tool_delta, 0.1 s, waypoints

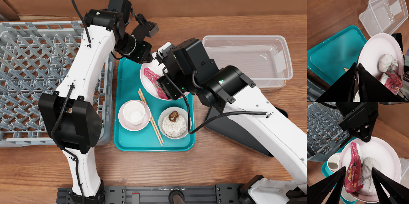R 25 567 276, -43 78 45, 74 2 67, 52. L -28 614 373, 54 84 9, 71 -39 -59, 5. Camera 788, -2 94 33, 100 2 0

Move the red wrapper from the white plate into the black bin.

R500499508501500501499 L500500499500500500495
